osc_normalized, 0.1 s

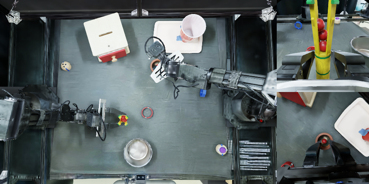R 183 -85 40, 31 29 -91, 67 -74 -1, 27. L -51 67 75, -9 -98 -16, -100 9 0, 29. Camera 3 -6 849, 8 1 -100, 0 -100 -1

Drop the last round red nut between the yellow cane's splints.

[0.006, 0.000, -0.017, 0.000, 0.000, 0.000, 0.16, 0.000, 0.000, 0.000, 0.000, 0.000, 0.000, 1.00]
